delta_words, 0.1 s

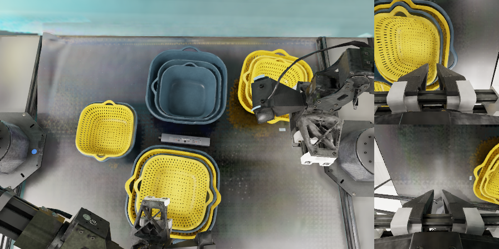R 231 505 123, -1 97 -25, 8 25 96, 14. L -32 600 -43, 21 95 23, -5 25 -97, 14. Camera 716, 3 96 29, 100 -3 0

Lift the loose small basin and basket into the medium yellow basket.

R right 0 open 1 L left 26 up 14 away 19 tipnear 4 ccw 9 close 1
